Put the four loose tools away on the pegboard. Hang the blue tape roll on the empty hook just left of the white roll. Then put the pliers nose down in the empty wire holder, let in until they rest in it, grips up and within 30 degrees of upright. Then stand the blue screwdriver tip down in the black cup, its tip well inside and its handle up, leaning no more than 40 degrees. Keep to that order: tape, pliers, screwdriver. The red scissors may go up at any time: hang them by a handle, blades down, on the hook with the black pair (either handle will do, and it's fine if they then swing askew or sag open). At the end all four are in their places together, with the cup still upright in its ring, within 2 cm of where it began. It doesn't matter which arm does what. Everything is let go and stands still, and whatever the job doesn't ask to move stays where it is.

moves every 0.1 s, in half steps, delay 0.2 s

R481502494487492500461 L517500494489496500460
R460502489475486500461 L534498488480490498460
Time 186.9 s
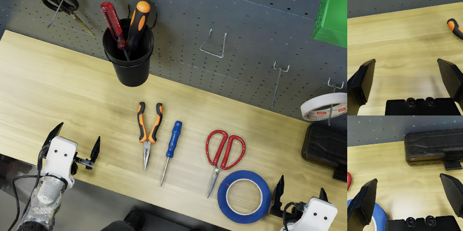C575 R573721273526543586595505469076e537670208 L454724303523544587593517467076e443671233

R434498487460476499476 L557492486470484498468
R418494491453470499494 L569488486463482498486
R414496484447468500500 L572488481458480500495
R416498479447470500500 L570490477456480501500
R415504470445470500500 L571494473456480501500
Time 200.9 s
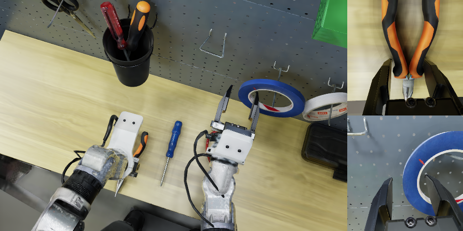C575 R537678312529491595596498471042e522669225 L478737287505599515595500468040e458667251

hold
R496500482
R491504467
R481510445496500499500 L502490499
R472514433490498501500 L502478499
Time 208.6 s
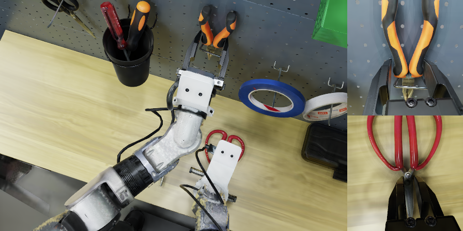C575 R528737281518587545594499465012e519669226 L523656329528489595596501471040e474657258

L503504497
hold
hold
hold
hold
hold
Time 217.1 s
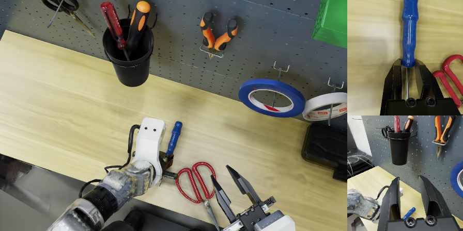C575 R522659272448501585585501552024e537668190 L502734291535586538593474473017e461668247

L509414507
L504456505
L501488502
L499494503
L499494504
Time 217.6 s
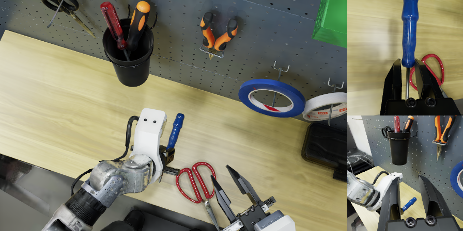C575 R522659272448501585585501552024e537668190 L504719292536585539592474472017e457670244

L501496504
hold
hold
hold
R499502509498500505526 L502484499512506492490
R495502517493500511526 L506470498524512485490
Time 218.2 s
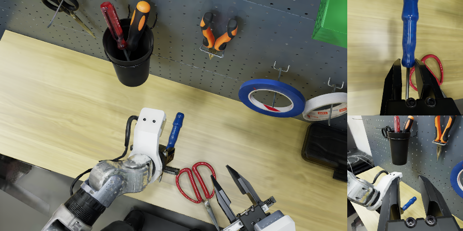C575 R522659272448501585585501552030e537668191 L503718292537584540592473472017e454671242

R491502529490500519514 L511448496539518478490
R487504534488500521500 L521436495548522475490
R485504537487500524500 L521426495553524471490
R485506537485500524500 L523424494557524469490
R488506532486498522500 L523424492557524469490
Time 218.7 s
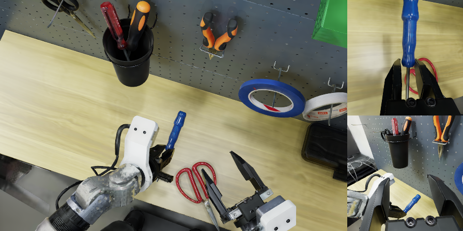C575 R521659278448500586585513551050e537669196 L504710291553565554584468455017e448671237

R488506527490498519500 L521424493557524469490
R491504516494498513500 L518426491555524470490
R493502509498500507500 L515430488553524471490
R495500504 L512436485554524473490
R495498504 L508436487554524473490
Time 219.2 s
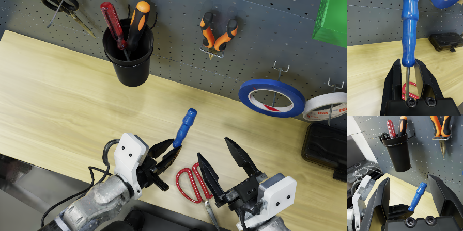C575 R519660282449500586583526549050e536670201 L508694290575525562567473430017e442671233

R495498504 L507438485554522473490
R497498503 L509436484553522471490
R497498503 L505446485546518475490
L504456488540516480490
L501478491524510489490
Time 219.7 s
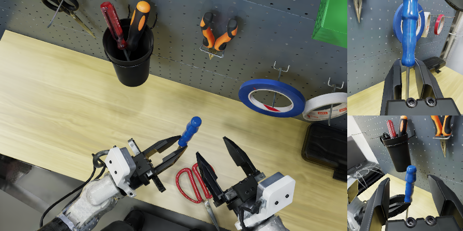C575 R519660283448500586582527550050e535671201 L511678288586482548548493413017e444671235

L499494496511504496490
L497502497
hold
hold
hold
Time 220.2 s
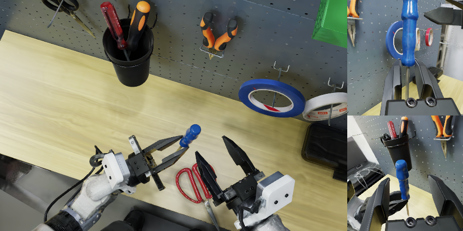C575 R519660283448499586582527550050e535671203 L511676287586475544545499411017e446671237

R484500516503500501491
R471500531504500501491
R460500542504500501494
R458504542504502501500
R473506526
R487506511
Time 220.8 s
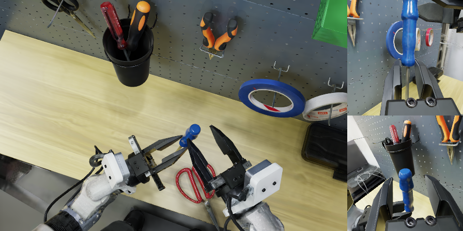C575 R513659289449495586582527551041e533672206 L511676287586475544545499411017e446671237

R496502501
hold
hold
R498500501502498499460
R498500501502498499460
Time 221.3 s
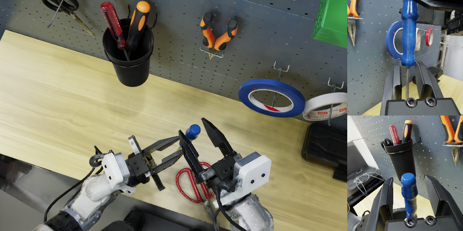C575 R511660291449495586582526550041e531672208 L511676287586475544545499411017e446671237

R498500501500498500475
R499500498499500498481
R499500498500500500481
R499500498500500500481
hold
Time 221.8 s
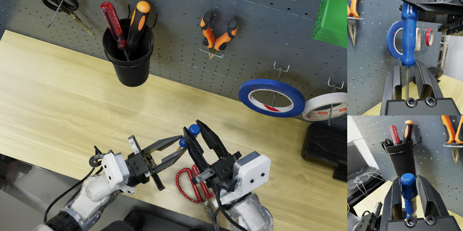C575 R511660291449495586582526551021e531672209 L511676287586475544545499411017e446671237

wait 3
L501502502498500501528
L501502502498500501528
L500500500500500500521
hold
hold
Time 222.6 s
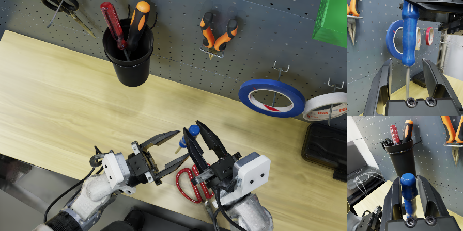C575 R511660291449495586582526550021e531672208 L511676287586476544545498411043e446671237

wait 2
L472508487
L446516472
R505480502 L431518467489494510500
R510460503 L432516469478486521500
R507432513499504498490 L463512479466482531500
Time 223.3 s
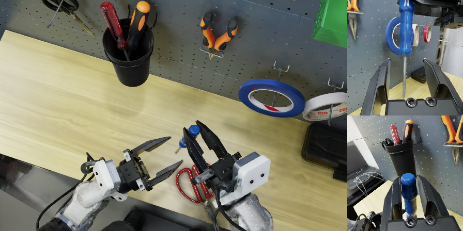C575 R511658291449496586583525551021e532671211 L501680282586482547547496412043e439670232

R498414520501504497490 L494510489462480537500
R471412531501508491490 L511520496460478542500
R449420541500512489490 L511534494456478545500
R432426547500516487490 L509550490456478545500
R428432549498516484490 L508560487455478546500
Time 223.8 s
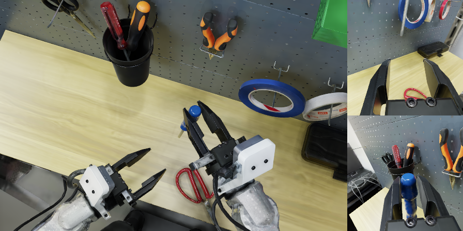C575 R508641297453495588586519547021e531667223 L499684280578517560562488423043e431667225

R429436552498518482490 L510572486453478546500
R433440555495520480490 L510578481451478547500
R433440557496520482490 L511592477451478549500
R436440559498520482490 L510598475451480549500
R457458570497518484490 L507612478451478549500
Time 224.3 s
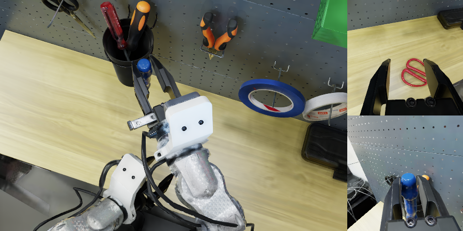C575 R490621307462496592592508538020e520655242 L503697279555559559579487440043e441670228

R475472579497514486490 L505620477451478549500
R498490573497510492490 L505612477456482545500
R514500563499506498490 L503600478463484539500
R513500538 L497564484477490525500
R509494518 L494532489489496512500
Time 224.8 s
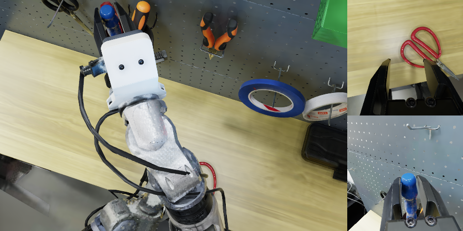C575 R484616321468501595595501532020e514643250 L507719275523588540590497456043e459672231

R502488506 L495508498
R501488502
R501488502
R501486502 L504498499
R501490502
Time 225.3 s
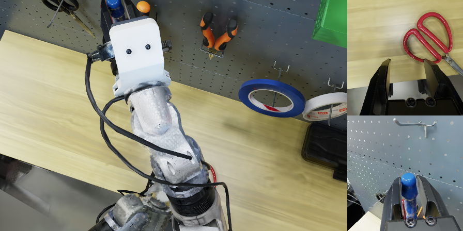C575 R485616323469501595595502531020e515642251 L506723274518591537591499458043e463672233

R503496501
hold
hold
hold
R501516504498502501490 L503512503500502500482
R501532508499502503490 L503524509500502500482
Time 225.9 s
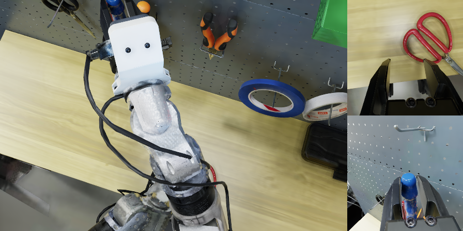C575 R485615324469500595595501531020e515642251 L506722274518591537591500458043e463671234

R502554512499504504490 L505540515500504500490
R498570513498504505490 L500550519
R498578507 L500550517
R492584503501502502490 L499546515
R492588496 L498538513
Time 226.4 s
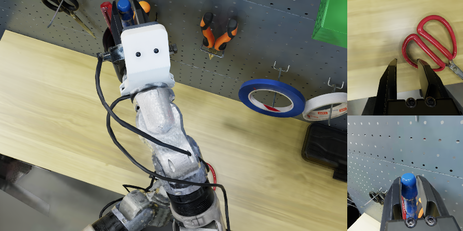C575 R488629326474501597596505526020e515649247 L508731277518591536590500456026e466670238

R489588493 L501532510
R486576496 L501524508
R487562500 L498518507
R489546504 L498514505
R489536504 L499510504
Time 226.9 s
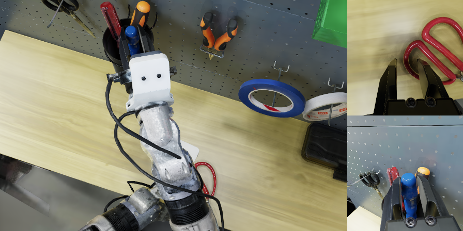C575 R488646327475500597597505525020e515656242 L508736279518591536589500455026e469669242

R488522502 L499506503
R489512498 L497502503
R490504495
R490502495
R490502495
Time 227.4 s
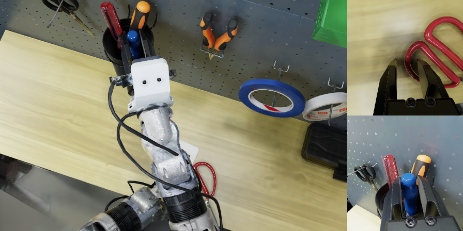C575 R488650328475500597597505525020e515657241 L508737279518591536589500455026e470668243

R490502495
R492502496
R495502498
R496502499
R497502499
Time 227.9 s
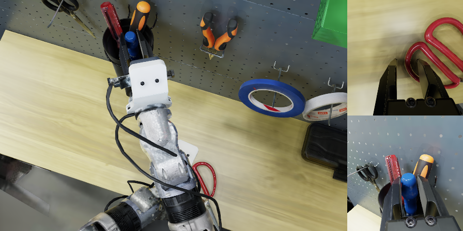C575 R487650327474500597597505526020e514657241 L508737279518591536590500456026e470668243

hold
hold
hold
R500502500500500500518 L500502500500502500474
R500502500500500500518 L500502500500502500474
R500502500500500500514 L500502500501500502489
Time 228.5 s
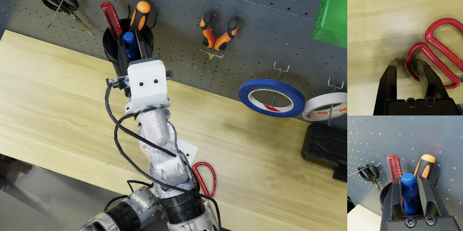C575 R486650327474500597596505526023e514657241 L508737280518591536590500456012e470668243

L497500499501500502492
L499500498501500502492
L499500498500500500492
hold
R505500483
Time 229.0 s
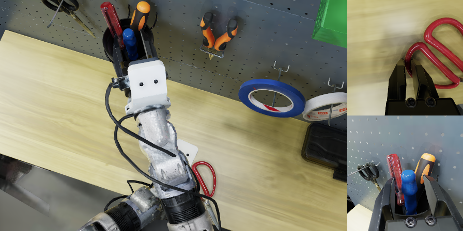C575 R486651327474500597596505526037e515658240 L508737280518591537590500456010e469668243

R510500467
R516496443 L500490500
R523492433 L500478500
R551500423501508497500 L503460501
R576508420499512496500 L510446503
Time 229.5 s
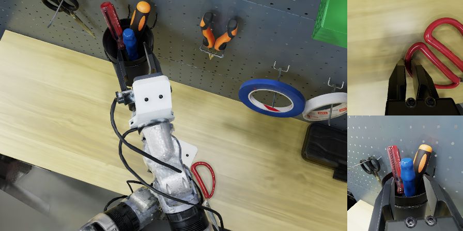C575 R489653319474501597596506526037e517664233 L507736279517592536590501456010e469668242

R601518420499518496500 L511436502
R613522422499522498500 L511430502
R622526425497524499500 L507434502
R625524427497524499500 L507442502
R625526428498524501500 L508464499
